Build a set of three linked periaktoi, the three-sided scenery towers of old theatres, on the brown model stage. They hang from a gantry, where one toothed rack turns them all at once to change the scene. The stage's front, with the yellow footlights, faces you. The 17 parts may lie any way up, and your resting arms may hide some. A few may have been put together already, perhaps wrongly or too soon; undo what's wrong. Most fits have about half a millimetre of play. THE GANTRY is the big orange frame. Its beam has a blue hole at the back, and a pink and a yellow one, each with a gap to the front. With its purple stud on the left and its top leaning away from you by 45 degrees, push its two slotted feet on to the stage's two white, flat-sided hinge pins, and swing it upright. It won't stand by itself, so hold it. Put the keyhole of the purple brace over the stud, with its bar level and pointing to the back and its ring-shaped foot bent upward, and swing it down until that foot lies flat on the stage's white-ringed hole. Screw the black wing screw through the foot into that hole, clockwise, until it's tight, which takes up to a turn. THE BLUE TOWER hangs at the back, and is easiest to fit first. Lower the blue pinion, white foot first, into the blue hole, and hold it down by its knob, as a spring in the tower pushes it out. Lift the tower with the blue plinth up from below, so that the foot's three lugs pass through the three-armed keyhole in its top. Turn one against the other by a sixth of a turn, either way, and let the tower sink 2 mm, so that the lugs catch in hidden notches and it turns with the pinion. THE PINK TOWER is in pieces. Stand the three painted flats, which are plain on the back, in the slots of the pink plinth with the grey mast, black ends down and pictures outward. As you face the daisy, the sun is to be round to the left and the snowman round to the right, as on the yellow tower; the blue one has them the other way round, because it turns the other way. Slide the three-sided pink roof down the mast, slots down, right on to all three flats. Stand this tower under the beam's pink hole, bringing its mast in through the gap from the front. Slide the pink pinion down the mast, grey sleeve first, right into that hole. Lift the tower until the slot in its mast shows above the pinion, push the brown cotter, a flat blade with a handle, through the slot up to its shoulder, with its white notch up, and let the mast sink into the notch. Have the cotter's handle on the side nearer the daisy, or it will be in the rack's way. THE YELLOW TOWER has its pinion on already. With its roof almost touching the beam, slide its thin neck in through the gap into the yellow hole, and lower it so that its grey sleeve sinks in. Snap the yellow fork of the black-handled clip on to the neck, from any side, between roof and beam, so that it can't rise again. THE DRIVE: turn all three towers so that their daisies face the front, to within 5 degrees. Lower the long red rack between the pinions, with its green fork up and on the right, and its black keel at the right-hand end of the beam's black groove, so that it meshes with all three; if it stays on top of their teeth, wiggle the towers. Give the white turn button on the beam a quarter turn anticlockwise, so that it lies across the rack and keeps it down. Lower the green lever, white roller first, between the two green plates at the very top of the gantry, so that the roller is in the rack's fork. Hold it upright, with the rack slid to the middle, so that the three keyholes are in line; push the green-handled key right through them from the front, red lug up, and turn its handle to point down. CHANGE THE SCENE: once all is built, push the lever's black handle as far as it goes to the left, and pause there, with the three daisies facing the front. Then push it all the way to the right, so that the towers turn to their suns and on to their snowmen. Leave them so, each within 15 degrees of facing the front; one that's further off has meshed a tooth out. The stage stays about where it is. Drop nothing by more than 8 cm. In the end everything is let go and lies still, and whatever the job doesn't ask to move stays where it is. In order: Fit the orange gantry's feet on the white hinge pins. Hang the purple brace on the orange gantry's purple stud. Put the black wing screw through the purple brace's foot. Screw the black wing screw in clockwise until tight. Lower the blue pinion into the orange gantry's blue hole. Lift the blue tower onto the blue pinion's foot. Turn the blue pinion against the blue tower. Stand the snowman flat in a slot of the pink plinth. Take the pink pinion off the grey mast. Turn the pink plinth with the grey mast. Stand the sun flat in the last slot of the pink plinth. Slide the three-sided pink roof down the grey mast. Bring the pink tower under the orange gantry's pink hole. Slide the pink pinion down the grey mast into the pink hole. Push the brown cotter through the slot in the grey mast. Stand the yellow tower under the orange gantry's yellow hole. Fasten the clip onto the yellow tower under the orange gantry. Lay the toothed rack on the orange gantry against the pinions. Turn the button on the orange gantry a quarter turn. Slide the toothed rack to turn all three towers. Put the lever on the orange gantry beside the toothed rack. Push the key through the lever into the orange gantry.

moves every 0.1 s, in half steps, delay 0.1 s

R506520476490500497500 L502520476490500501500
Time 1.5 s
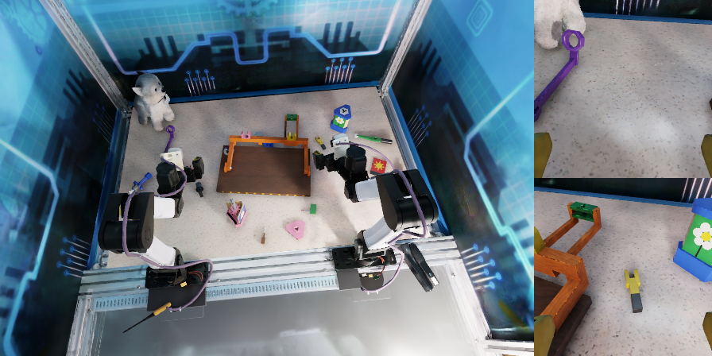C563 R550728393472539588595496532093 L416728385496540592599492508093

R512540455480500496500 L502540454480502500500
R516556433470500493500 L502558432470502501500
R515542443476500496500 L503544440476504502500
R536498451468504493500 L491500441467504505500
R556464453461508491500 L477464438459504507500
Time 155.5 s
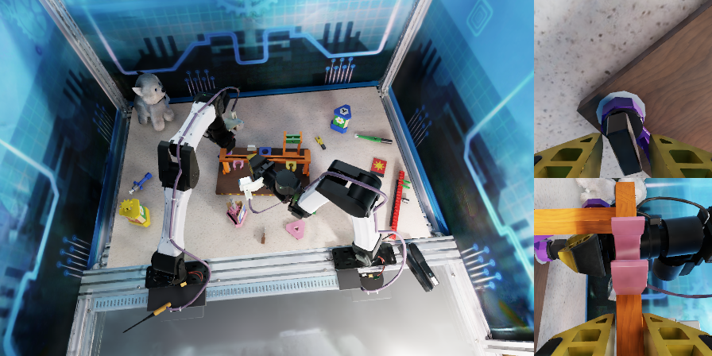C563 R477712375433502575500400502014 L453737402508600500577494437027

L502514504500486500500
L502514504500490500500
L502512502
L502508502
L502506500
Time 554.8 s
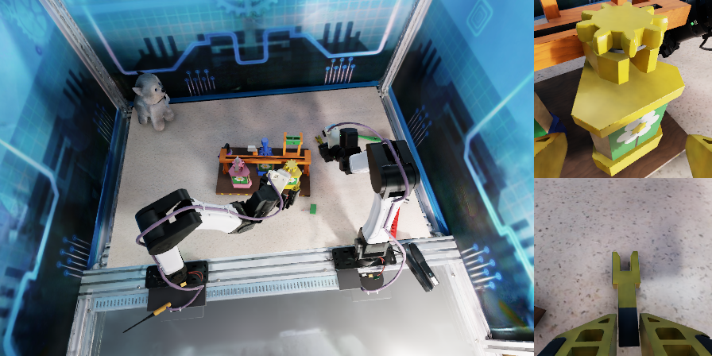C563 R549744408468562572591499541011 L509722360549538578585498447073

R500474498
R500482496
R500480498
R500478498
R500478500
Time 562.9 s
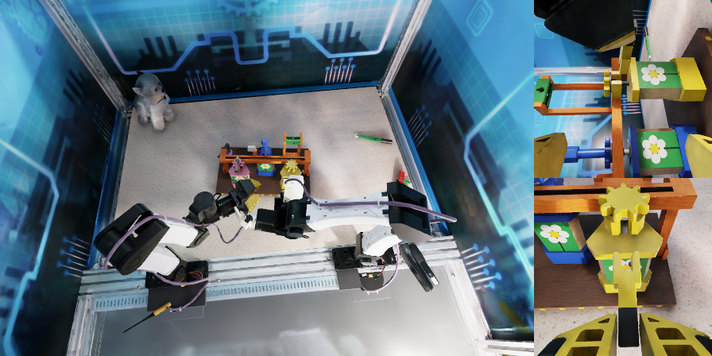C563 R512714343504557582600499495011 L488711344586507551496600493073

hold
R495498508502496502490
R491498513504494502490
R489498513504494504490
R487490515503496510490
R489488517503498512490
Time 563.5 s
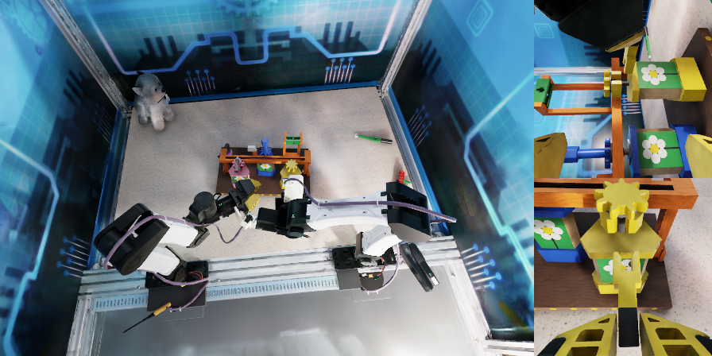C563 R513716344505557582600495497011 L488711344586507551496600493073

R491486515503500512490
R491488513503500512490
R491492511503500512490
R493492509503500512490
R491490507503500514490
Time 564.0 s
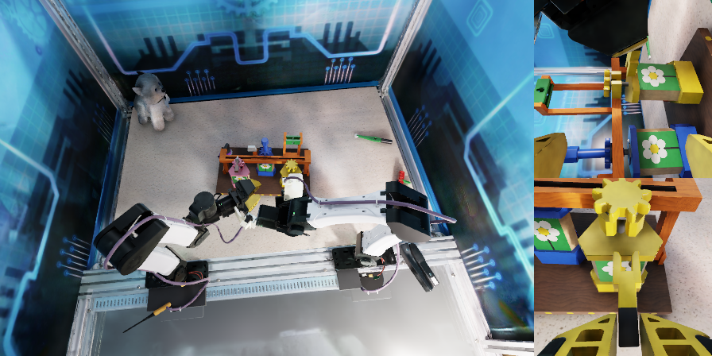C563 R514717346506556582600493497011 L488711344586507551496600493073

R489486507503502514490
R489484507503502514490
R489484507503502514490
R489484507503502514490
R491484507503502514490
R492486505503500512490
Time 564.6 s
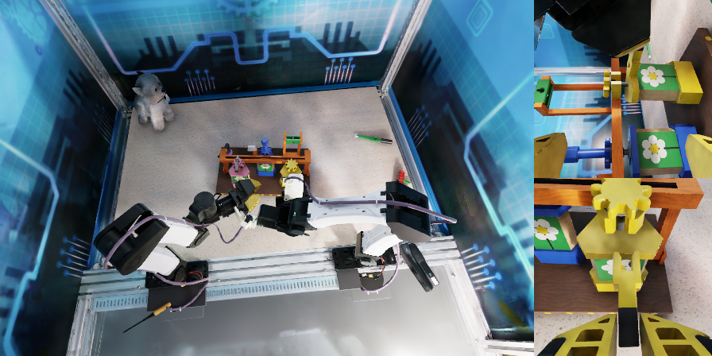C563 R514717346505557582600494497011 L488711344586507551496600493073

R494488505503500508490
R494490505504500504490
R496492506
R496492506
R496492504
R496494504
R496494504
R496494504
R496494504
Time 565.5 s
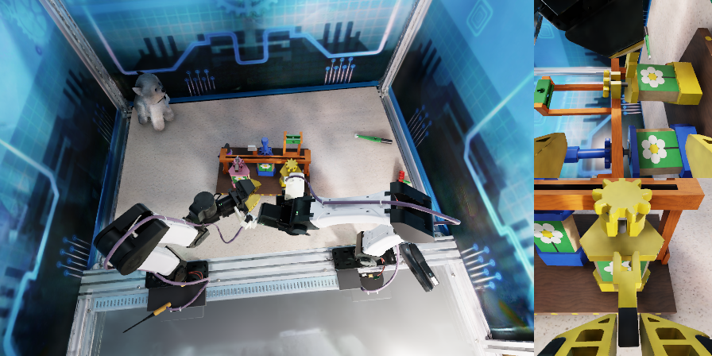C563 R513716346503557582600498498011 L488711344586507551496600493073

R496494504
R496494504
R498494504
R498494504
R498494504
R496494504
R498494504
R495490508497502506490
R493484509493502507490
R493484509495502508490
R493486507495502508490
R494488503
R494488503
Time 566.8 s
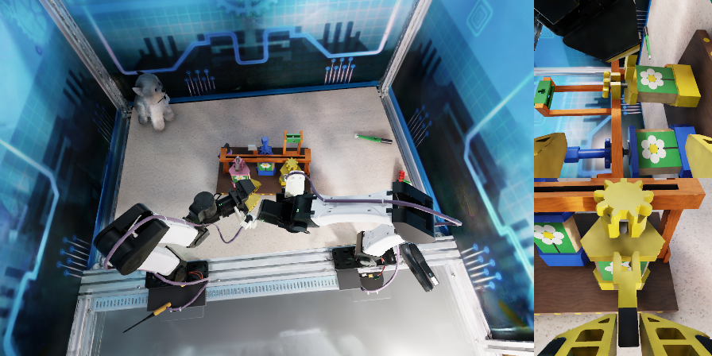C563 R513716347503559581600499497011 L488711344586507551496600493073

R494488503
R494488503
R494488503
R494488503
R494490503
R494488503
R494488503
R494488503
R494490503
R494488503
R494488503
R495490508502500504490
R497490512506498503490
R497490512506498504490
R497492508506500504490
R499494506
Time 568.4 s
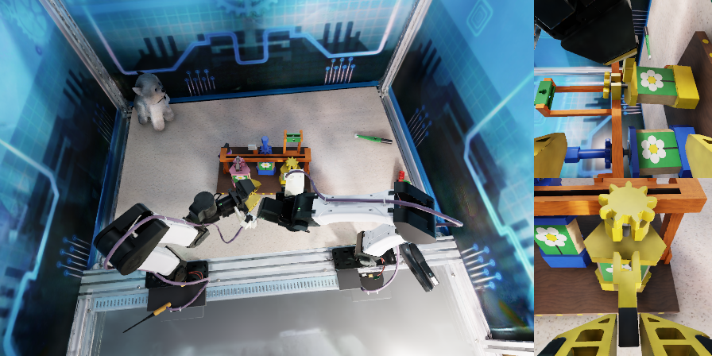C563 R513714349502557582600500497011 L488711344586507551496600493073

R503512490494496496490
R503512490494496496490
R503512490494498496490
R503512490494498496490
R503512490496498498490
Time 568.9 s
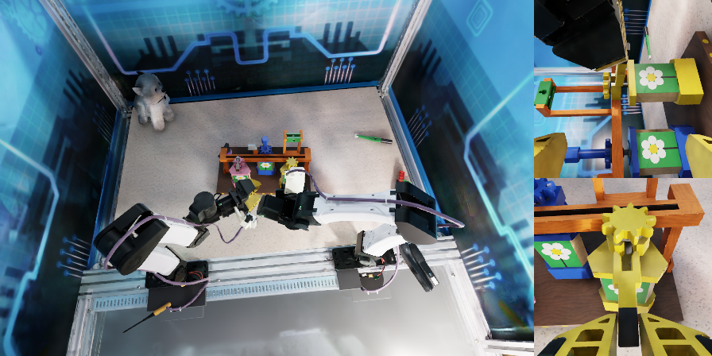C563 R512713350502555583600502497011 L488711344586507551496600493073

R505512490
R505512492
R505510492
R504510494
R504508494
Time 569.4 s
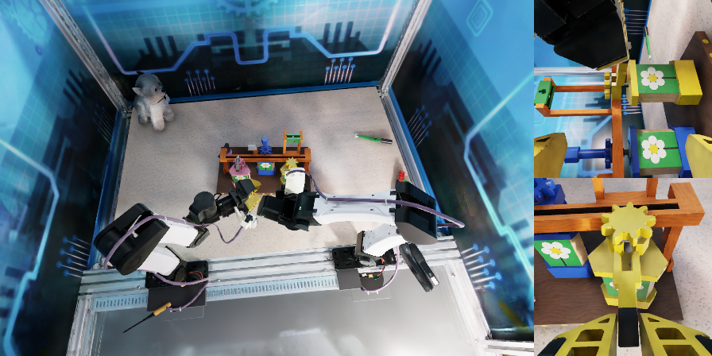C563 R513713350502555583600501497011 L488711344586507551496600493073

R504508496
R502506496
R502504496
R500504498
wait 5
R499506494498496498490
R499510490498494498490
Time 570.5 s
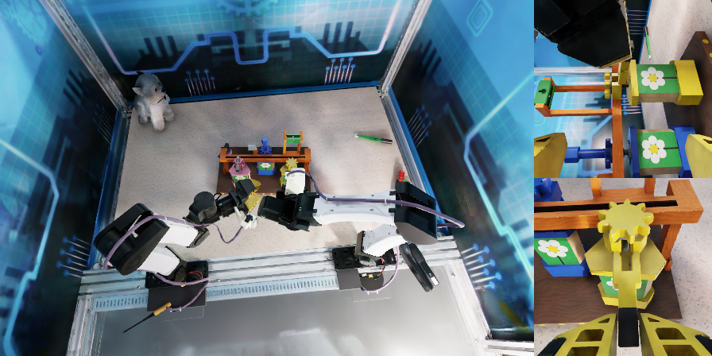C563 R513714349502556583600501497011 L488711344586507551496600493073

R501508492
R497504494
R494500496
R494500496
R494500496
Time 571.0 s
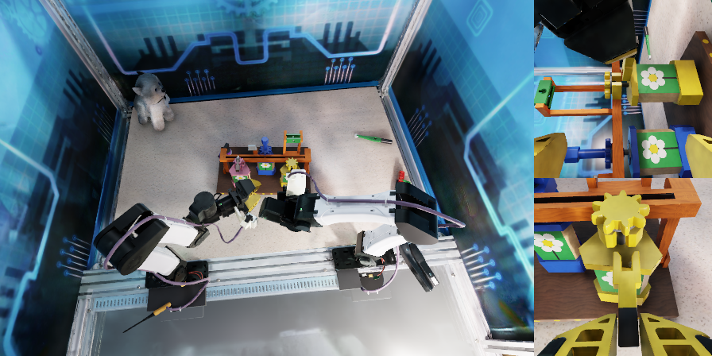C563 R514715349502556583600500498011 L488711344586507551496600493073

R494500496
R494500497
R496500500
hold
hold
hold
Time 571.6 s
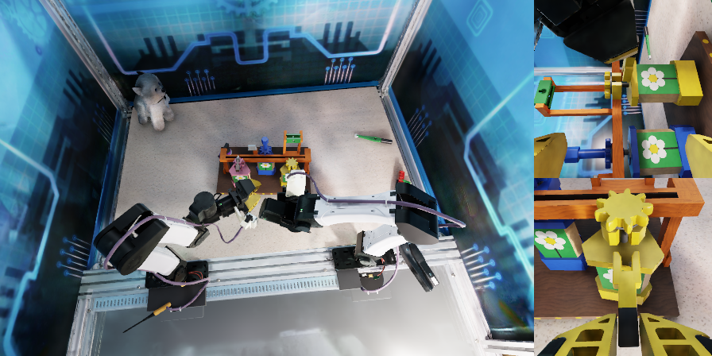C563 R514715348501556583600499499011 L488711344586507551496600493073

hold
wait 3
R498498502
R496498504
R496498506
R495498508
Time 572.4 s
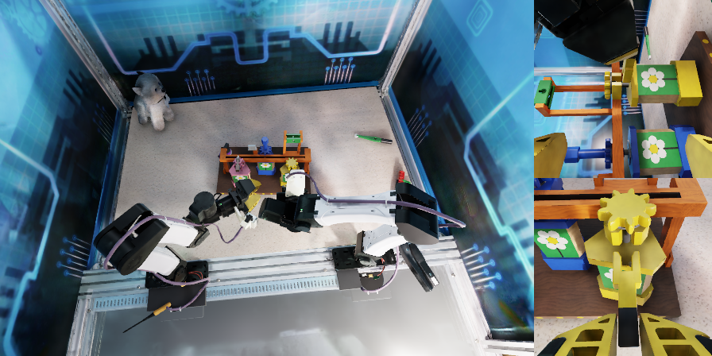C563 R513715348501556583600500500011 L488711344586507551496600493073

R497498510
R497498510502500502490
R497498510
R501498512
R501498512
